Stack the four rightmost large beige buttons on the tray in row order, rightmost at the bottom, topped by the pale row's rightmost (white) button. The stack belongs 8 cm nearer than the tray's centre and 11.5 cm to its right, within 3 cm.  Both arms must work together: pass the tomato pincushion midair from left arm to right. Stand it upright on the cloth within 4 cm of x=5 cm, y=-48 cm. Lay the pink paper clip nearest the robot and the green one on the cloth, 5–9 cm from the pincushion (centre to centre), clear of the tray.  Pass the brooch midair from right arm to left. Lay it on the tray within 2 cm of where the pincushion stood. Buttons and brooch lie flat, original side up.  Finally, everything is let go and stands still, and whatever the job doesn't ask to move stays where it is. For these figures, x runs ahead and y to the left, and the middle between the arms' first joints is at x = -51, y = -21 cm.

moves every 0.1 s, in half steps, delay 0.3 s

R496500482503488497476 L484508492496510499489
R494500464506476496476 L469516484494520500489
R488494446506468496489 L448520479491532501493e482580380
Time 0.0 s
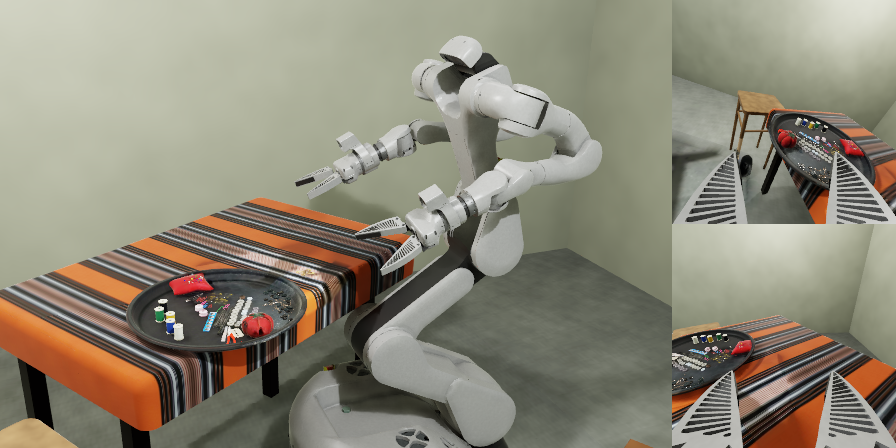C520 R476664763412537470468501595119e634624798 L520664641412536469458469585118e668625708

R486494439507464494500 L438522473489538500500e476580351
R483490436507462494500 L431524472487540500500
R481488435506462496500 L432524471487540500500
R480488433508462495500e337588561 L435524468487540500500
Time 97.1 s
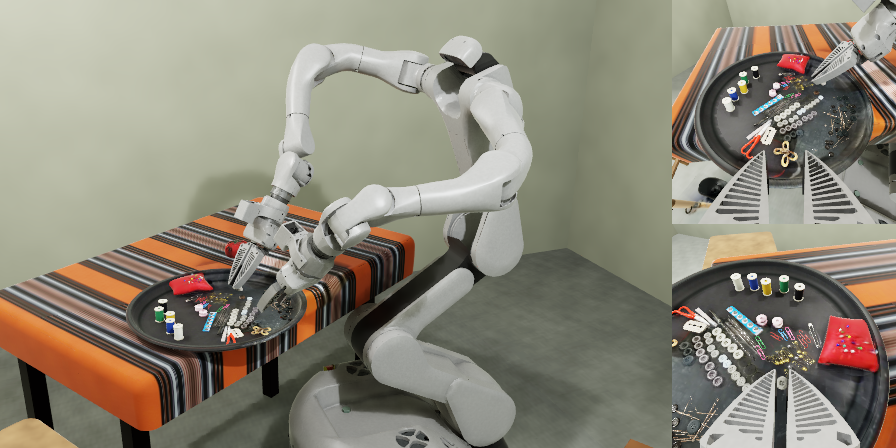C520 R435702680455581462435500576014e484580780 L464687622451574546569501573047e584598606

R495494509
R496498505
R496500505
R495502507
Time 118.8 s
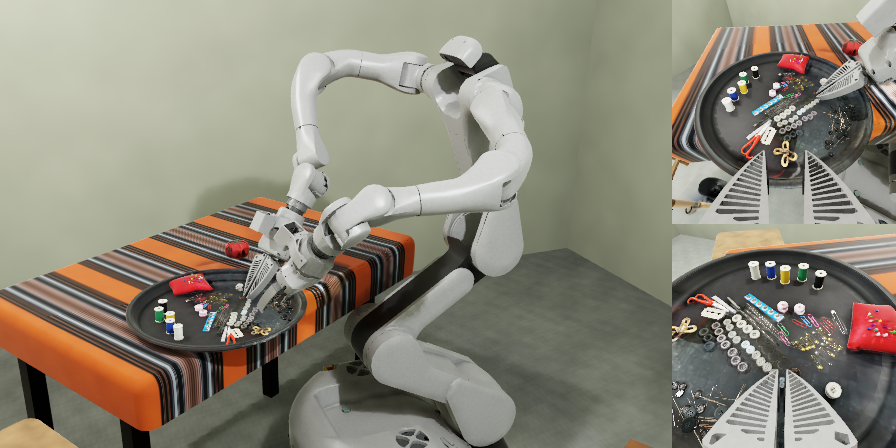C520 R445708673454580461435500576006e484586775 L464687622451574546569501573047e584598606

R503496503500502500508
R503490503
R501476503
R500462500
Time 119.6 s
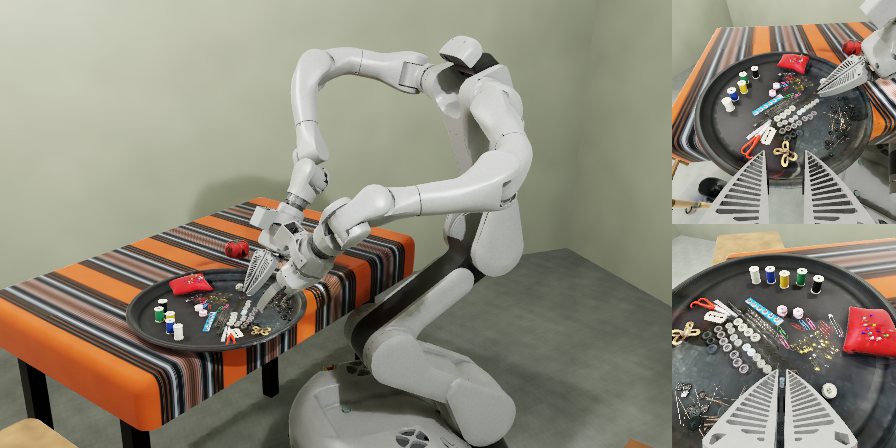C520 R445703674454580461435499576007e484583777 L464687622451574546569501573047e584598606

R473494533
R478494524
R480496520
R482496521
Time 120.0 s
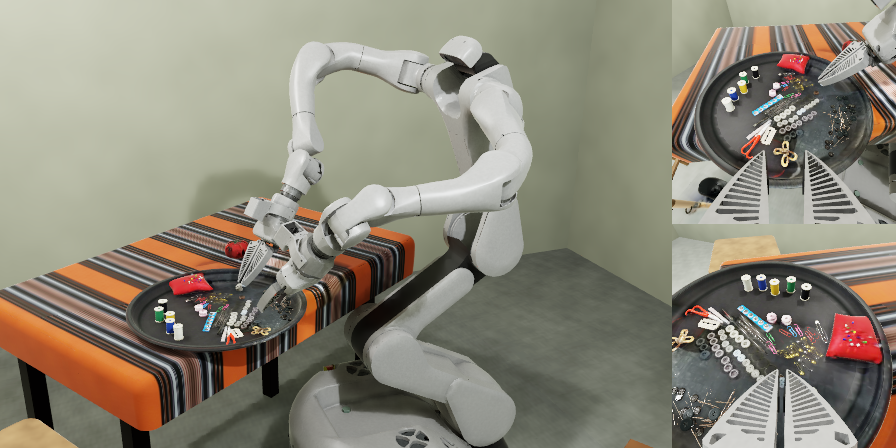C520 R440699679454580461436500577007e484579781 L464687622451574546569501573047e584598606

R481494516
R484494513
R487496512
R491496507
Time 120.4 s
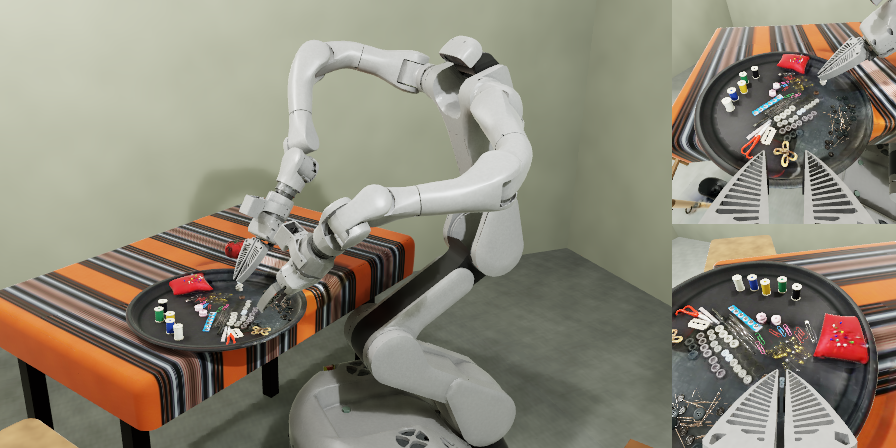C520 R437699683454580461436500577007e484578784 L464687622451574546569501573047e584598606

R492498505
R492502505
R493504508
R495506509
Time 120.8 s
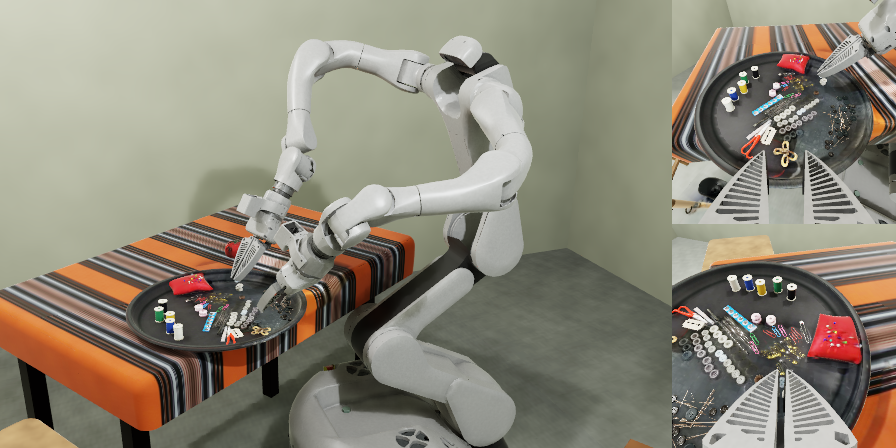C520 R436699684454580461436500577007e484578785 L464687622451574546569501573047e584598606

R496504505
R497502503
hold
hold
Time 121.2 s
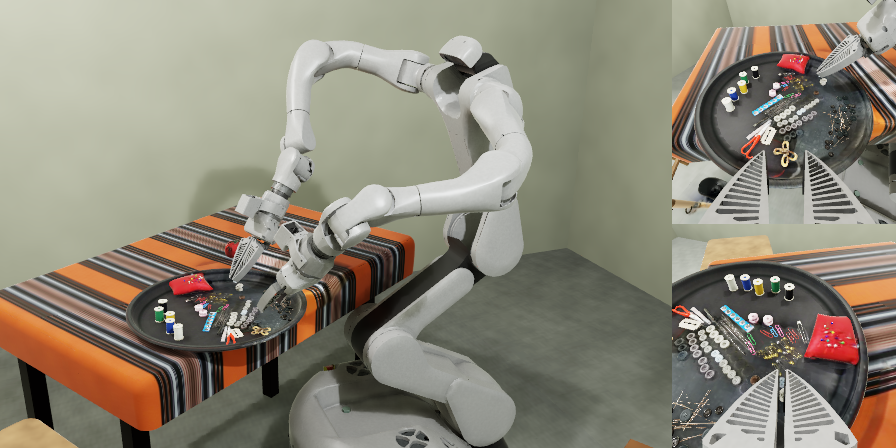C520 R434700685454580461436500577007e484578785 L464687622451574546569501573047e584598606

hold
R505500504
R508500507
R512504509
R506502507
R504500506
R504502506
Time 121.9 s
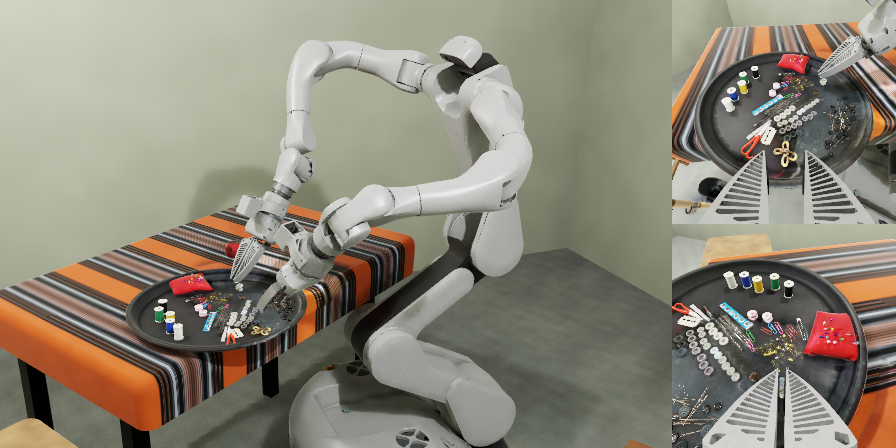C520 R436701686454580461436500576007e484579786 L464687622451574546569501573047e584598606

R503504503
R502504501
R502506501
R500504500
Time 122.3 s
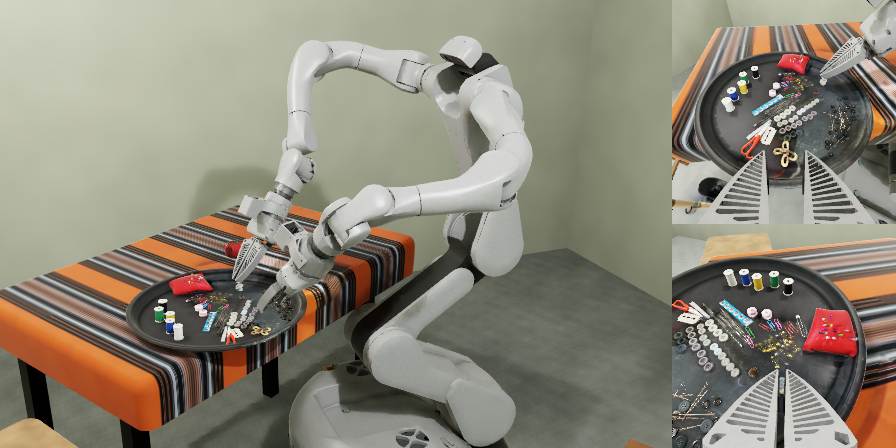C520 R436702687454580461436500576007e484579787 L464687622451574546569501573047e584598606

hold
R498500499
R498500499
hold
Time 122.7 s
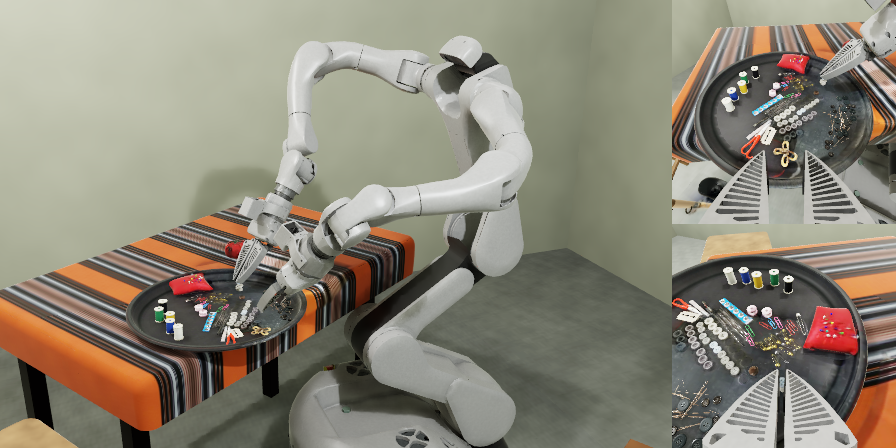C520 R437703687454580461436500577007e484579787 L464687622451574546569501573047e584598606

hold
R500500500500500500518
R500500500500500500518
R500500500500500500512
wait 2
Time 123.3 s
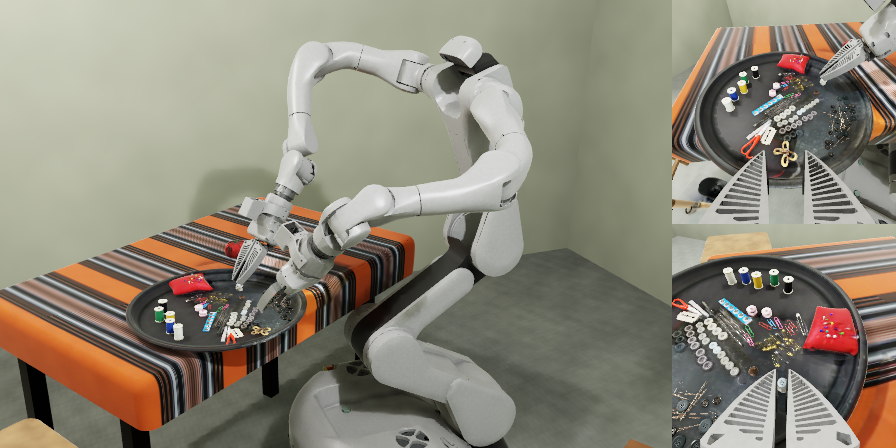C520 R437703687454580461436500577022e484579787 L464687622451574546569501573047e584598606

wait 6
R500494500
R500486500
R498480493500496500495
R498480489500494500495
R490484464497484501495
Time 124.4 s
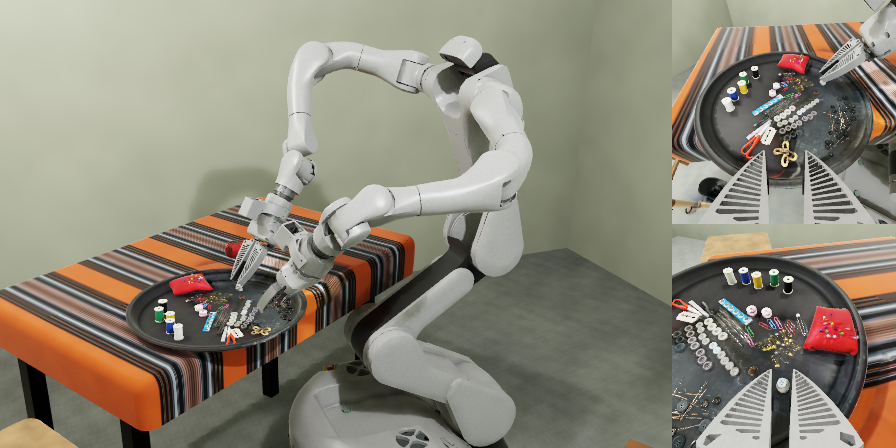C520 R436702687454580461436500576023e484579787 L464687622451574546569501573047e584598606

R484490441497476503495
R479496430497470503495
R485500426495468502495
R490500447497478503500
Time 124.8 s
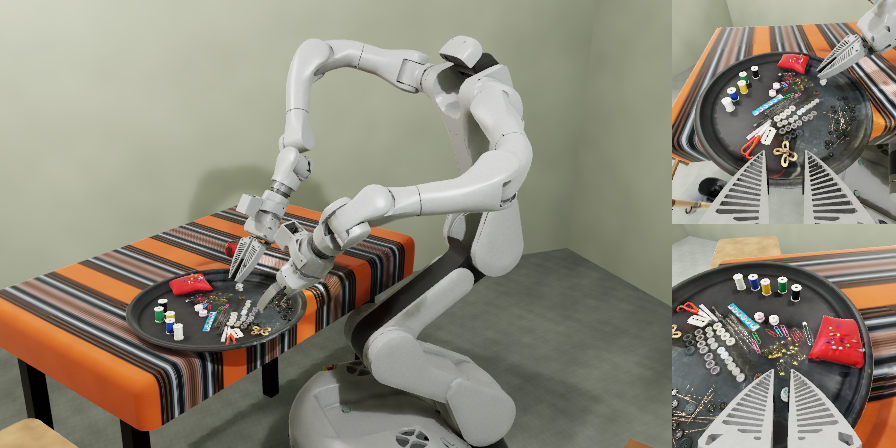C520 R434699681457579456428500570015e484578785 L464687622451574546569501573047e584598606

R491502450497480501500
R490502445497478501500
R488500446497478503500
R497500467497488501500
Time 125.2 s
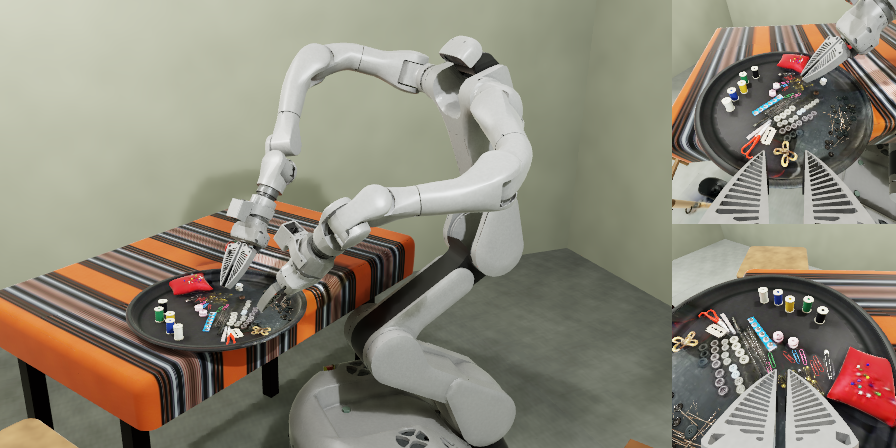C520 R431699669464577447417500556010e484581779 L464687622451574546569501573047e584598606

R499506474498490499500
R502510473498490499500
R499510474498490499500
R501510479498492499500
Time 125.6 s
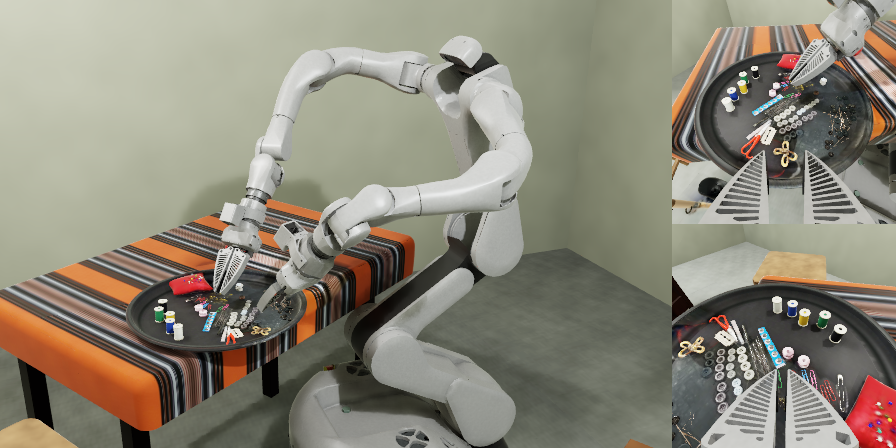C520 R429699662469575442411500546010e484584775 L464687622451574546569501573047e584598606

R500510487
R505512493
R504512495
R504510495
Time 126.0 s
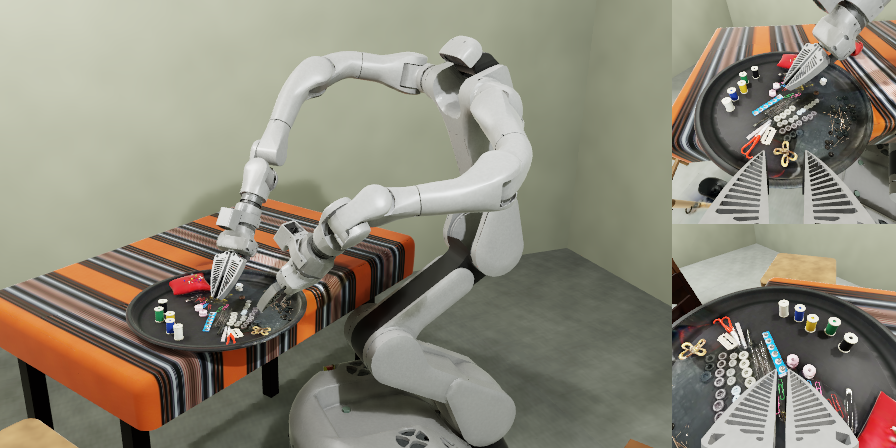C520 R428701658472575440409500542010e485588772 L464687622451574546569501573047e584598606

R504510495
R504510495
R503506497
R503502497
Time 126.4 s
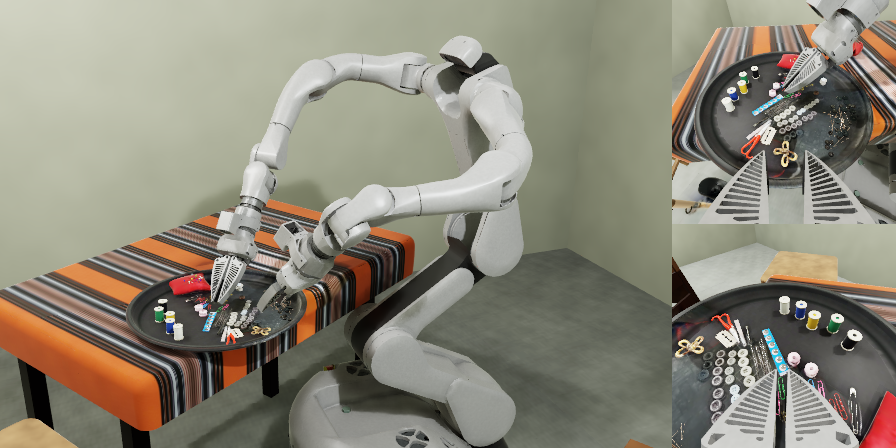C520 R428704658472575440409500542010e485590772 L464687622451574546569501573047e584598606

hold
hold
hold
hold
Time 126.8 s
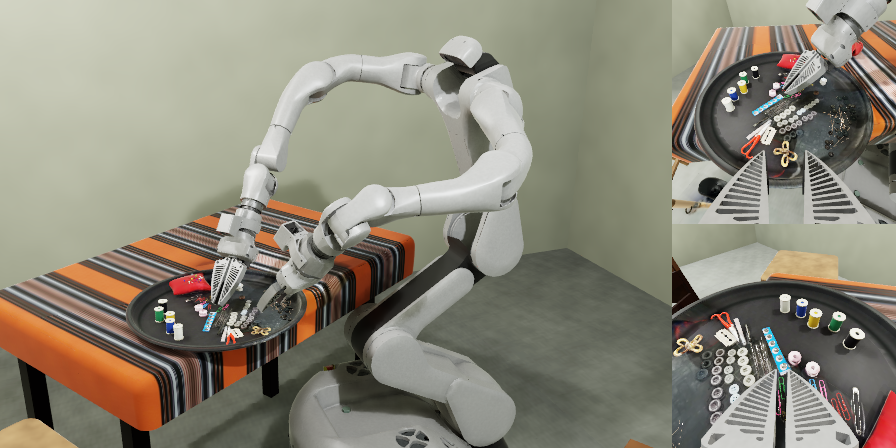C520 R428704658472575439409500542010e485591771 L464687622451574546569501573047e584598606

hold
R501504498500498500500
R501510498
R500510500
R501510503
R501508503
R501508503
R499506502
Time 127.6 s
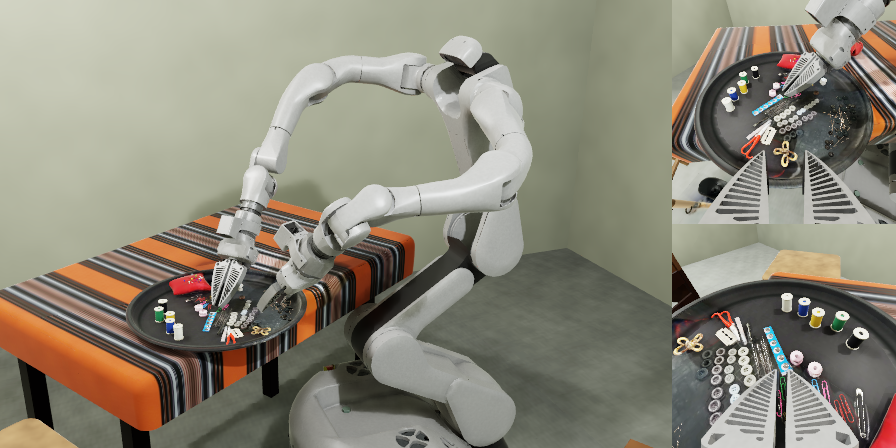C520 R428706657473574439409500541010e485592771 L464687622451574546569501573047e584598606

R499506502
R499506502
R499504502
R499504502
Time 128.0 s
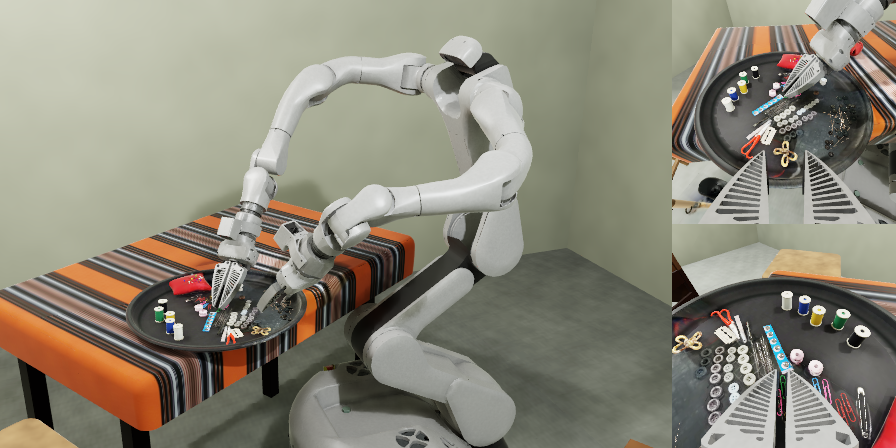C520 R428707657473574439409500541010e485593771 L464687622451574546569501573047e584598606

hold
hold
hold
hold
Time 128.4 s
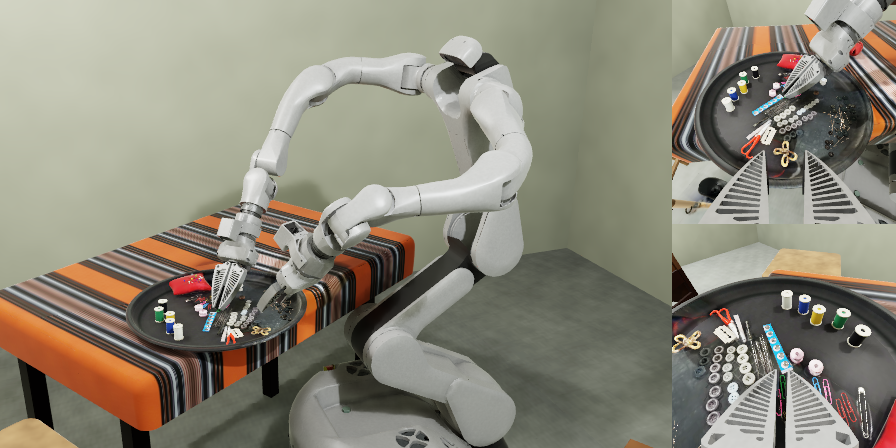C520 R428707657473574439409500541010e486593771 L464687622451574546569501573047e584598606

hold
R499504502
R499504502500500500495
R501504503500500500495
R504502501500500500495
R504502501
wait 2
R504496501501500498508
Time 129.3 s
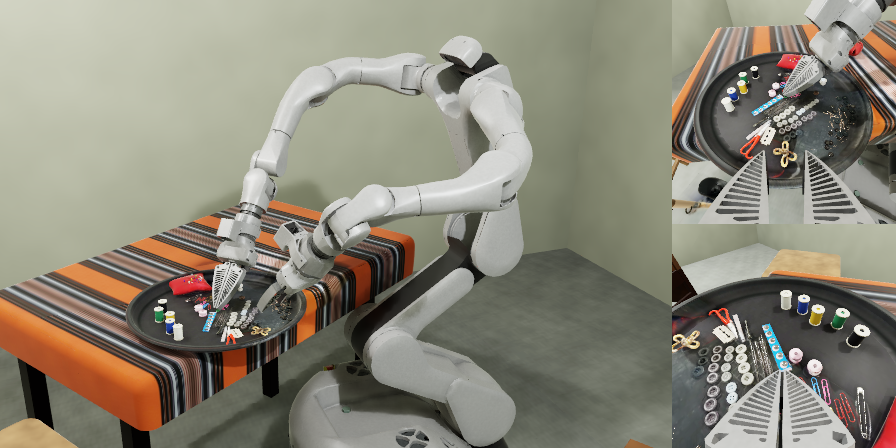C520 R428707657472574439409500541000e486593771 L464687622451574546569501573047e584598606

R502490501
R501472503
R497452501
R496440516500504500500
R499434532499506502500
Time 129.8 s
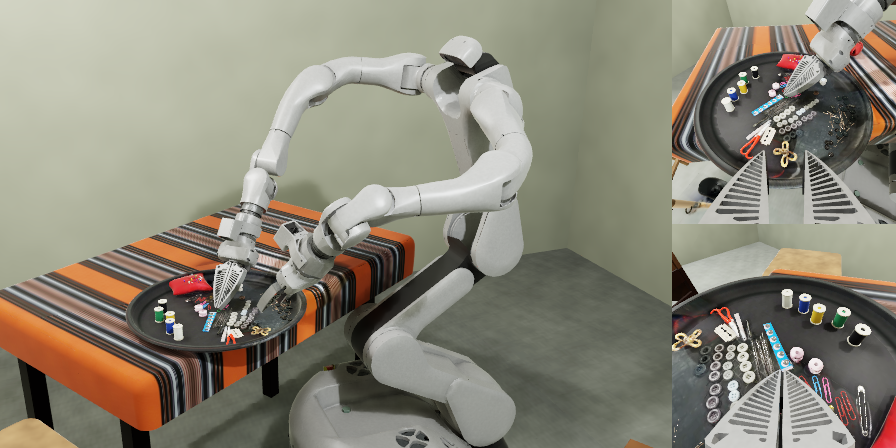C520 R429706658473575439408500540000e485591772 L464687622451574546569501573047e584598606

R502452552497510501500
R501472566497512501500
R504484563498510499500
R505484562498510499500
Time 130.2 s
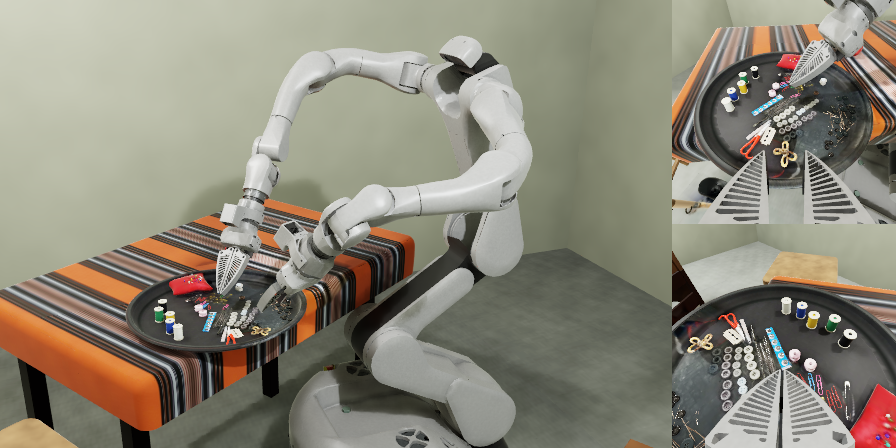C520 R430697664471575440410499543000e484583778 L464687622451574546569501573047e584598606

R503488567499512502500
R504490570499512502500
R505488568497510501500
R504488570497510501500
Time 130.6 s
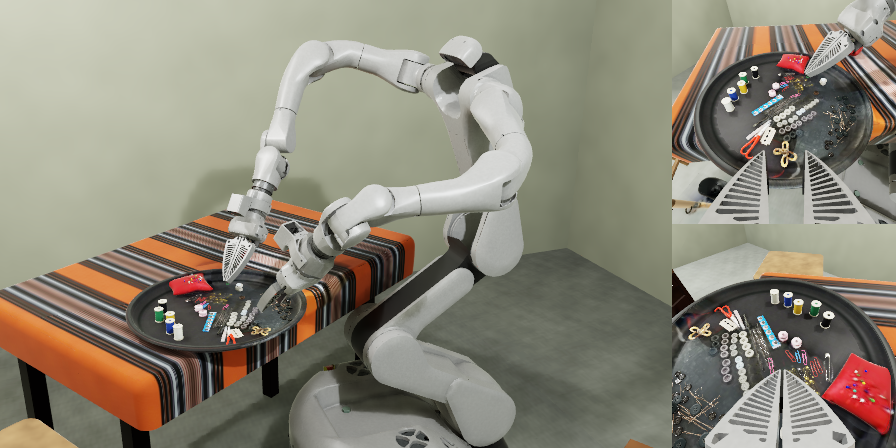C520 R432697678467575443413500549000e485577789 L464687622451574546569501573047e584598606

R505488568499512502500
R505488568500512500500
R507488569498510499500
R505488568497510501500
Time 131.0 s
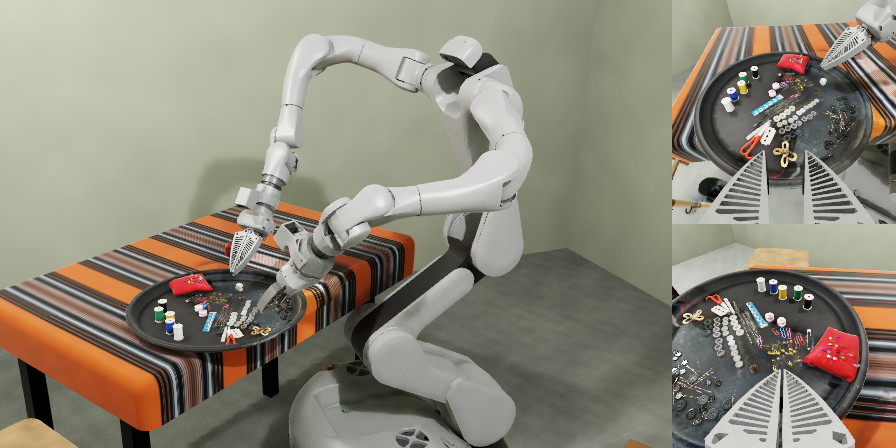C520 R435697693463575445417499555000e487574800 L464687622451574546569501573047e584598606

R503488567497512501500
R505488568497512501500e531508571
R504488565497512501500e536516575
R505494572500512500500
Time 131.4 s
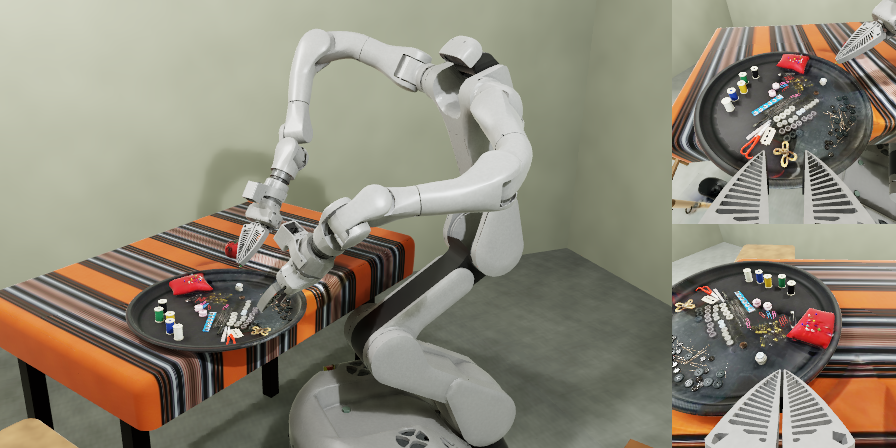C520 R437697707460575448421500561000e491572810 L464687622451574546569501573047e584598606

R506496570500512500500
R504492559499510502500e544520565
R498488533497506501500e539530555
R498502527497506501500
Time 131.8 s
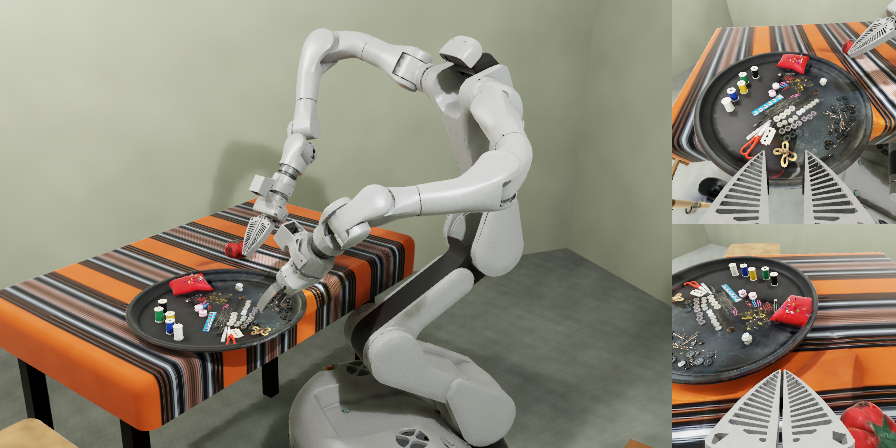C520 R440697721456576451425500566000e497574823 L464687622451574546569501573047e584598606

R500512523
R504520525500504500500
R501516520e526540527
R497510514e528544529
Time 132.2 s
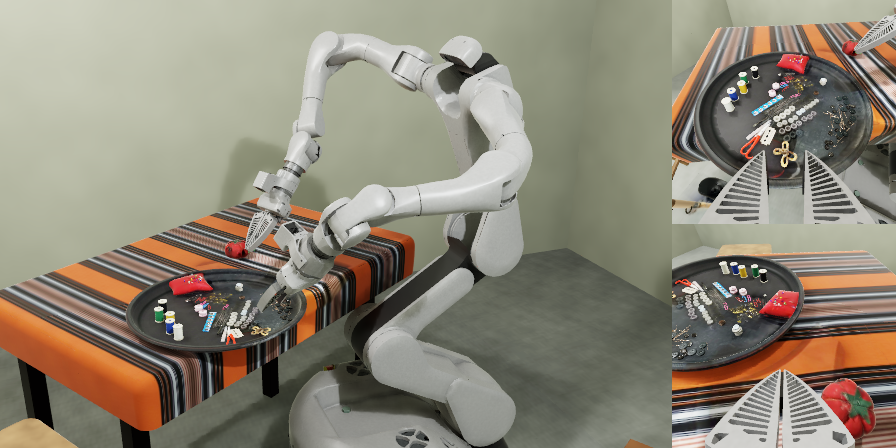C520 R440698728454575452427499569000e503578831 L464687622451574546569501573047e584598606

R501518515499506497500
R499516508
R495510502
R491506501e507520505
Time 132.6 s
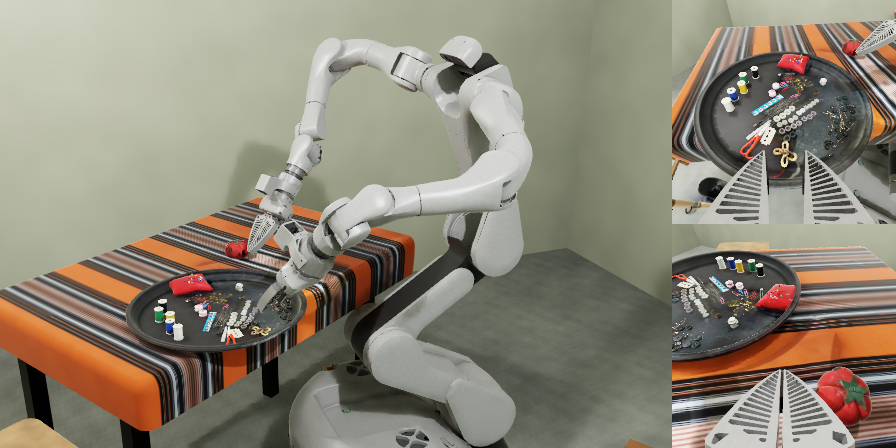C520 R441701731454575452428500570000e506583834 L464687622451574546569501573047e584598606

R492504499e507522505
R497514509
R493510506
R491500501
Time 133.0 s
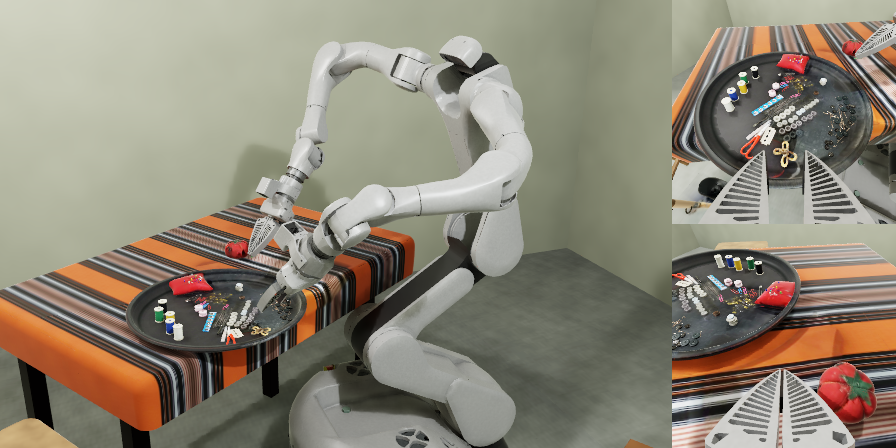C520 R441702730454574452429500570000e507586835 L464687622451574546569501573047e584598606

R491494497
R491494497
R492494497
R492494497
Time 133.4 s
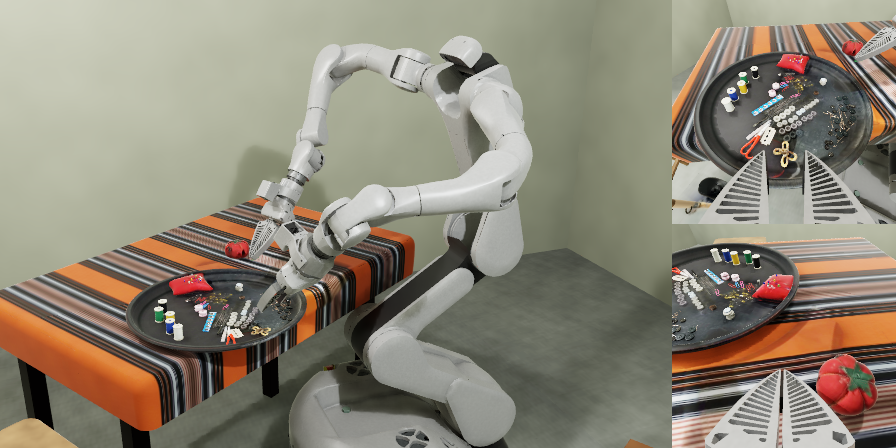C520 R441704731454575453429500570000e507587835 L464687622451574546569501573047e584598606

R492494497
R492494497
R492494497
R492494497
R494496500
R496498500
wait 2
R496504500
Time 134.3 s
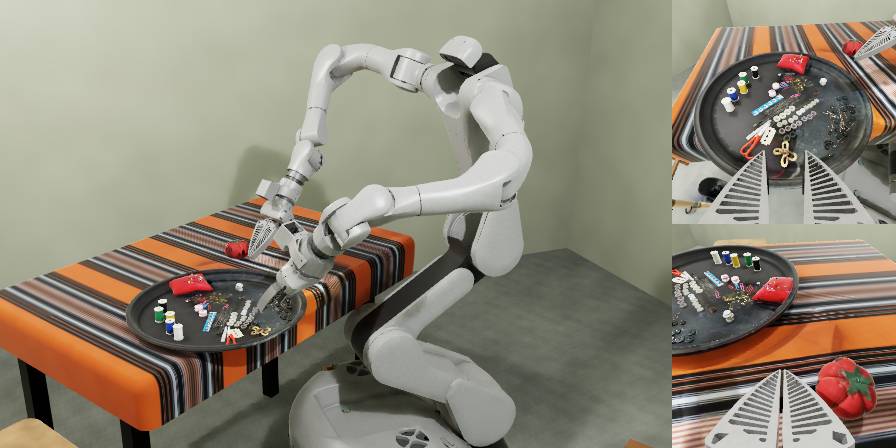C520 R441704731453575453429500570000e507588835 L464687622451574546569501573047e584598606

R493508502
R496510500
R498512499
R500512500
R502510501
R503506499
